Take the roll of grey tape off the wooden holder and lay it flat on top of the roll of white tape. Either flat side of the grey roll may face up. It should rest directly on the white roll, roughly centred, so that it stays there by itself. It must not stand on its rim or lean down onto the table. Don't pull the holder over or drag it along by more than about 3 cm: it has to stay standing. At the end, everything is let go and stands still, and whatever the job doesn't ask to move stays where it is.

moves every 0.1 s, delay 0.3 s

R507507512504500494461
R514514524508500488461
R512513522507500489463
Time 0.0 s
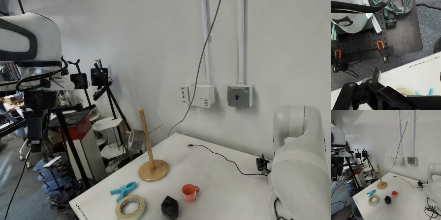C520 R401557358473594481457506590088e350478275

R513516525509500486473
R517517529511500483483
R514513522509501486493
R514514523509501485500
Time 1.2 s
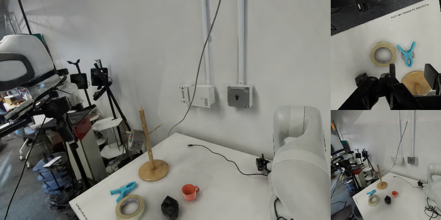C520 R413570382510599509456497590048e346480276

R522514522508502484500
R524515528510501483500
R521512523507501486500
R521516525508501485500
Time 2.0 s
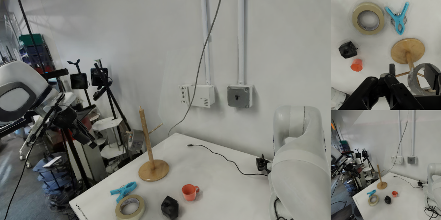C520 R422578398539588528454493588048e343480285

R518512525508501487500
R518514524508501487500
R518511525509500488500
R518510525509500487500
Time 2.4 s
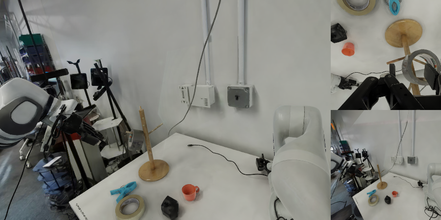C520 R427583406551578535453491588048e341482297

R516506518506501490500
R515503516505501490500
R513501517504501490500
R512501517504500490500
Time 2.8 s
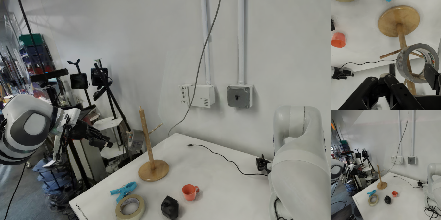C520 R430587411557571541452488587048e337485309

R512501515504500491500
R511500513504501492500
R511500512504501493500
R510500513504501493500
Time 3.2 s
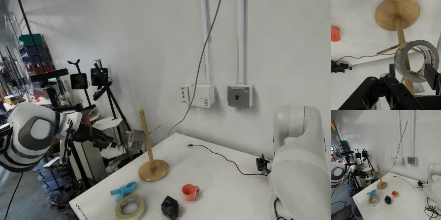C520 R433589415562565544451489586048e333491317

R510500513504501493500
R509499511504501494500
R508498509503501495500
R507497507503501497500
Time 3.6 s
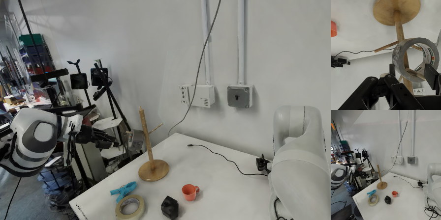C520 R434590418565561546450489586048e329496322

R506496506502501498500
R505496505
R505497505
R504498504
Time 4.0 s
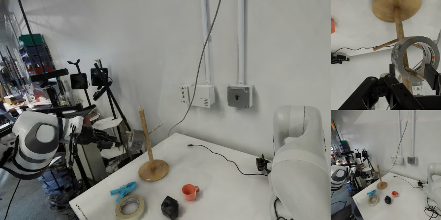C520 R435590419567559546450489586048e328499324

R503499503
R502499502
hold
hold
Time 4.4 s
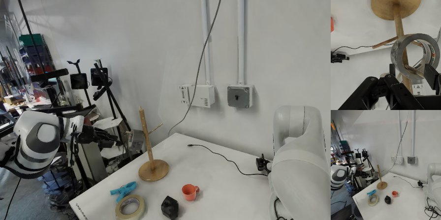C520 R436590420567557546450489586048e327500325

hold
hold
hold
R512507503
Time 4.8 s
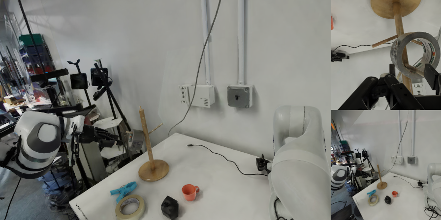C520 R436590420568557546450489586048e328501326

R524513507499499499500
R533516510
R529513509
R524511512497499499500
R517511513497498499500
R512511514497497499500
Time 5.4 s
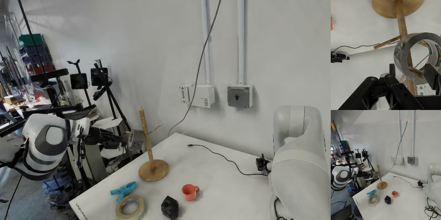C520 R444594421569556546452488587048e331503333

R511510512497497498500
R510508510497497498500
R509506509497497498500
R507505509498497499500
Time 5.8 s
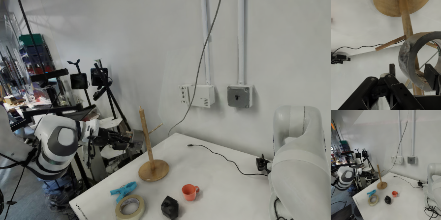C520 R448596424569557545452488587048e335505340

R507505509498497499500
R507505508498497499500
R506504507498498499500
R504503506498498499500
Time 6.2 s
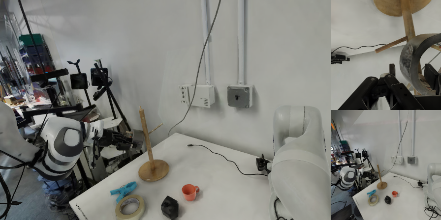C520 R451599425569556545452489587048e337507343

R501501505498497500500
R500500504
R499499504
R499499503
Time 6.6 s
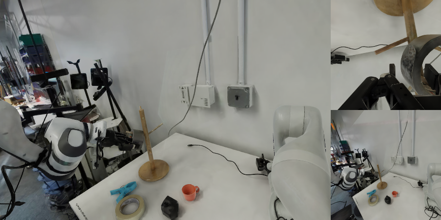C520 R453600426569556545452490587048e339508346

R499499503
R499498501
R499498500
R499498500
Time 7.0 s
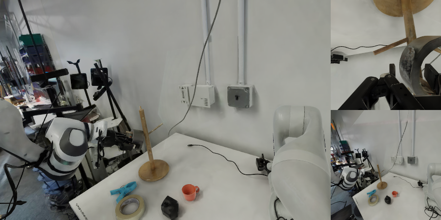C520 R453601427569557546450492586048e339508346

R499498499
hold
hold
hold
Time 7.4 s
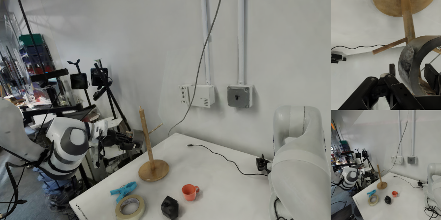C520 R453600428568557546449491586048e340508346

R500501498
R500501498
R500501498
R500501498
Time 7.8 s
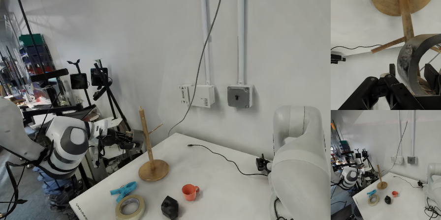C520 R453600428568557546449491586048e340507346

R500501498
hold
hold
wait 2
R499500500500500499460
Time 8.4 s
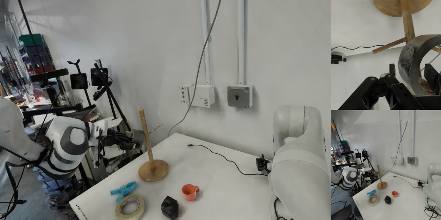C520 R453600427568557546450491586048e340507346

R499500500500500499460
R499500500500500499460
R500500500500501499464
R501500500500501499473
R501500500500501499483
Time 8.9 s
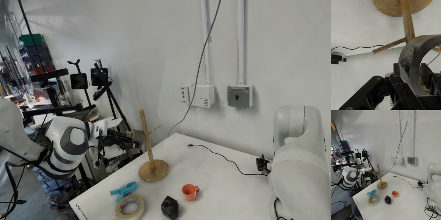C520 R453600427568557546449491586031e340507346

R501499500500501499485
R501499500500501499485
R501499500500501499485
hold
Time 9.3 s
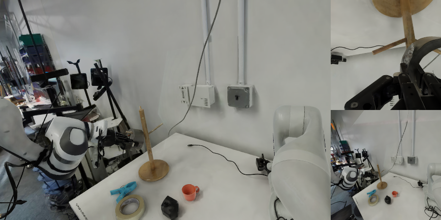C520 R452600427568557546449491586016e340507346

hold
hold
hold
R496489498
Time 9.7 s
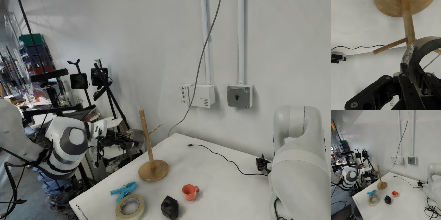C520 R452600427568557546449492586016e339508346

R490479495
R481470490500500502490
R472467484499499504490
R465470475495498511490
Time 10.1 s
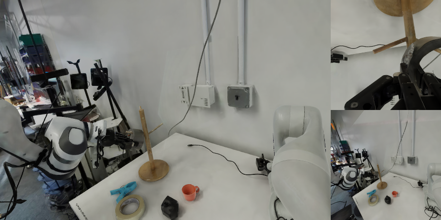C520 R452599427569556545450492586016e338507344

R461475467491497517490
R466490457487496523490
R471507450484494527490
R480521461486493523490
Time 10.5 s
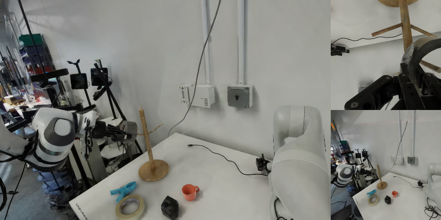C520 R445584423570557543452492588016e334498329

R488534462486492523490
R493539463486493522490
R496531472488494517490
R498533473488494517490
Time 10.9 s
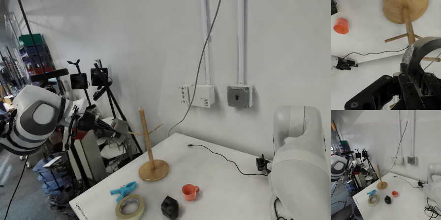C520 R439582410556574537454491588015e343483309

R501536472487494518490
R502530477490495514490
R504533476489495516490
R505536474489495517490
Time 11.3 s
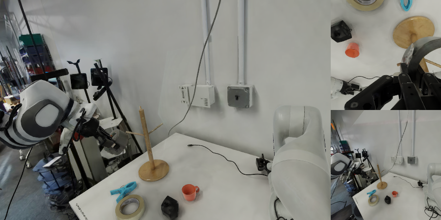C520 R439589400542586529454493588015e357476302

R504530480490496515490
R507531481490496515490
R508533479489496517490
R507529483491496515490
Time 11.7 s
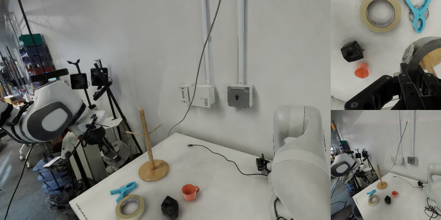C520 R441598391528594520454495589015e366473301

R510531481491496516490
R511533479490496517490
R510528483491496515490
R513532482491497516490
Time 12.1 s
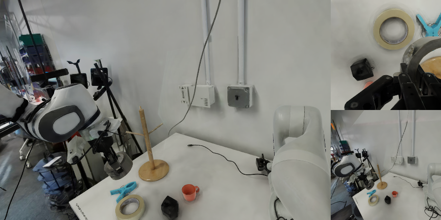C520 R442605384514598510454497589015e376473303

R513534481490496516490
R513532483491496515490
R513533487493496511490
R512531491495496508490
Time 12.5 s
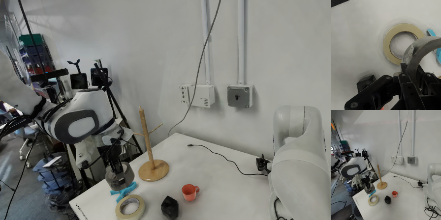C520 R444612378501600502455499589015e384473306

R509529493496496505490
R508525494497496504490
R508521495497496503490
R508518496498496502490
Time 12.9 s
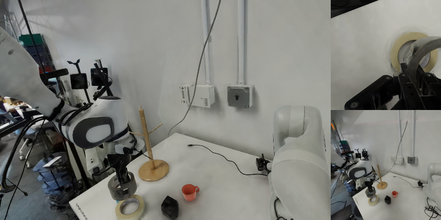C520 R445621374490599496455499589015e396475310

R508517497498497501490
R508516496498497501490
R508516496
R508515497
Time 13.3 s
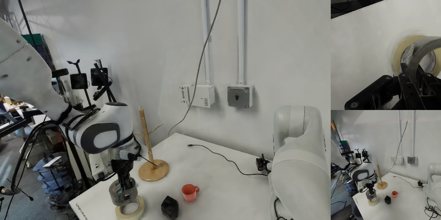C520 R446625374487599494453499588015e402477312

R507513498
R507510499
R507508499
R507507499
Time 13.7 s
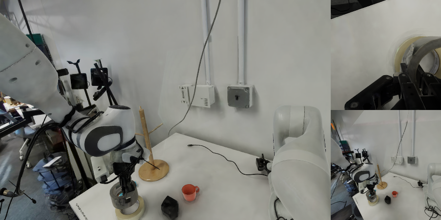C520 R446628373485599493453499588015e404478312

R507507499
R507507499
R506506499
R504505499
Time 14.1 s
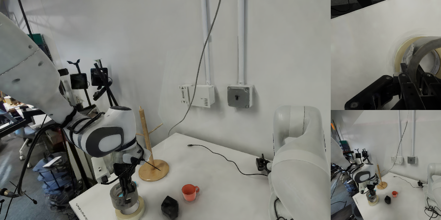C520 R446628373485599492452500588015e406479313

R503503500
hold
hold
R499498501
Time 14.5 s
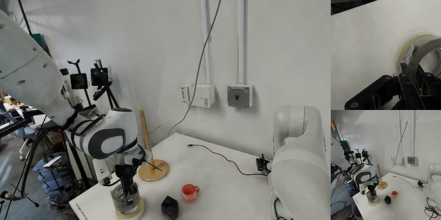C520 R448630372486599492451500587015e407479313

R498498500
R498498500
R498499500
R499499499
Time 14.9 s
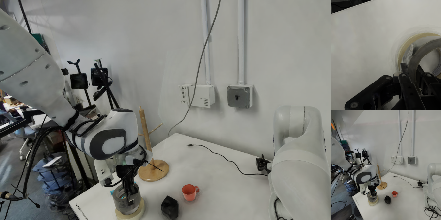C520 R448630373486599492451500587015e408480313

R499499499
R499499499
R499499499
R499499498
R500499498
R500499498
R499499498
R499499499
R499499499
R499506499501500500490
R499511500502500500490
R499516500
R499518501503500499490
R500518502
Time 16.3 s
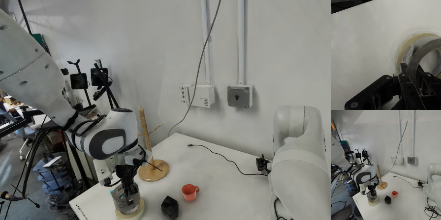C520 R448630373487599493451500587015e408480313

R501518502
R502516502502500500490
R503515502
R503516502
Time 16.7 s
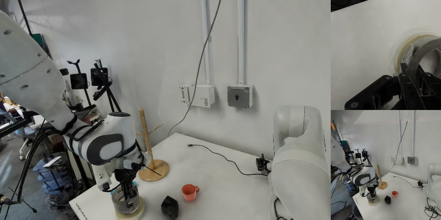C520 R447633373488599495451498587015e409480313

R503515502
R503512502
R502510502
R503508503
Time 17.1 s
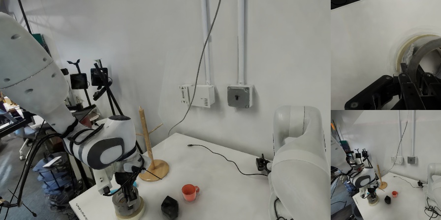C520 R447636373488599496451497587015e411481314

R503507503
R503507503
R502507503
R501505503
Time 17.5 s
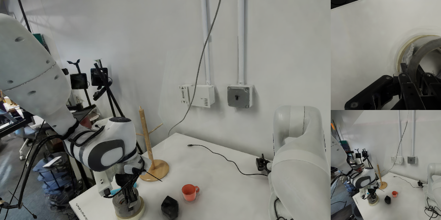C520 R447636372488599496451497587015e412482314

R501503503
R501501503
hold
hold
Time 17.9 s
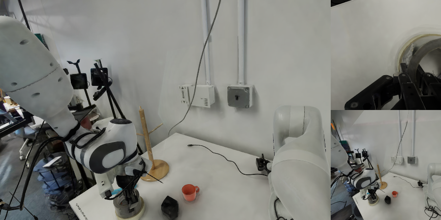C520 R447638373488599496451497587016e413483315

hold
R499501499500500500526
R499501499500500500526
R499501499500500500525
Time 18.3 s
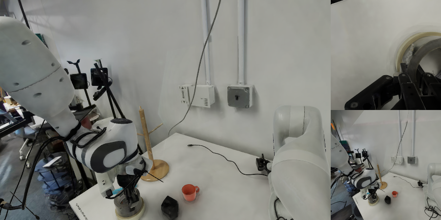C520 R448638373488599497451497587016e413483315

R500500499500500500517
R501499500500500500508
R501498500
hold
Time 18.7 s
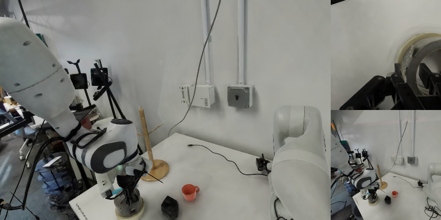C520 R447639373487599496451497587041e414483315

hold
hold
hold
hold
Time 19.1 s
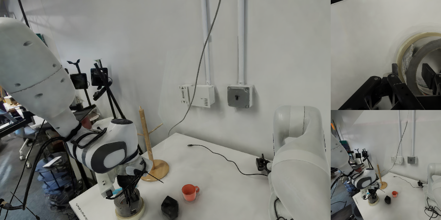C520 R448638374488599497451497587041e412482315

hold
R500484499
R500469499
R499447498
R497430497
R496442496
R495461495
R492482494
R491495493
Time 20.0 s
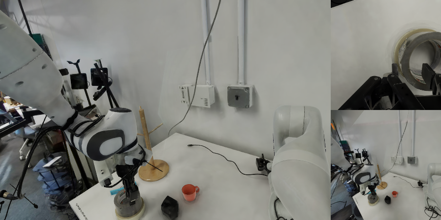C520 R449627375488599497452497588041e406479312

R491501493500499504500
R492501494500499503500
R494499496
R496498498
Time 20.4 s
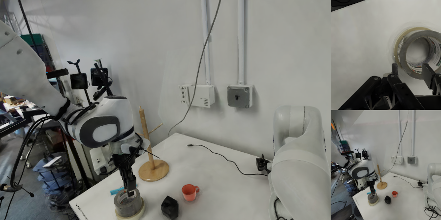C520 R449620374489599496452498588041e398476310

R498497500
R499497500
R500498500
hold
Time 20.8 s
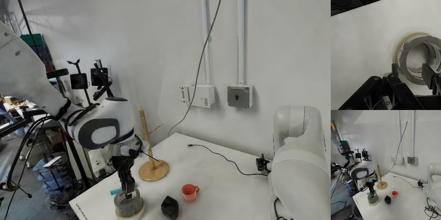C520 R447620373487599496451497587041e398476309

hold
hold
hold
hold
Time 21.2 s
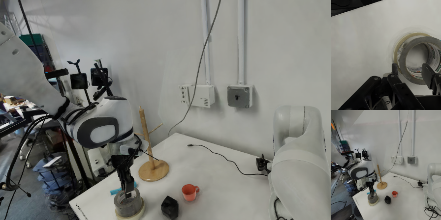C520 R447619373488599496451497587041e397475309

hold
hold
hold
hold
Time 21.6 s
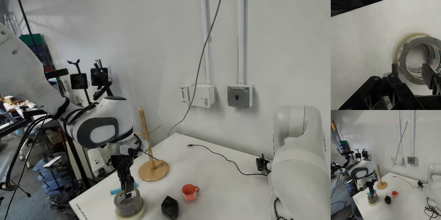C520 R447619373488599496451497587041e397475309

hold
hold
hold
hold
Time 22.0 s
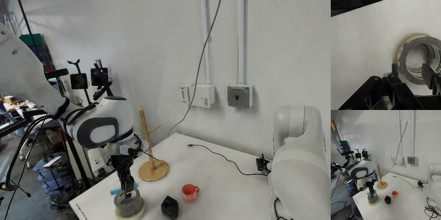C520 R447619373488599496451497587041e397475309

hold
hold
hold
hold
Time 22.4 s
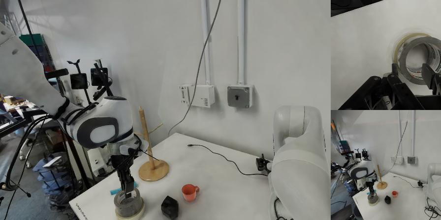C520 R447619373488599496451497587041e397475309

done
